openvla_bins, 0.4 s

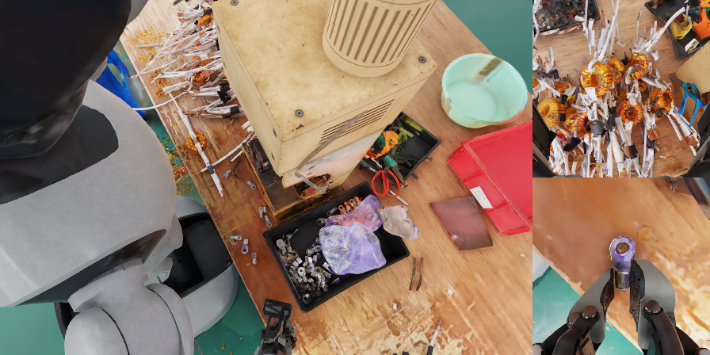R 43 412 890, 18 -15 97, 97 17 -15, 12. L -51 -446 774, 81 -1 58, 23 92 -31, 121. Camera 996, 0 -33 -94

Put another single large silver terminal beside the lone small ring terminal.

128 129 130 127 127 127 58 128 128 128 128 128 128 255
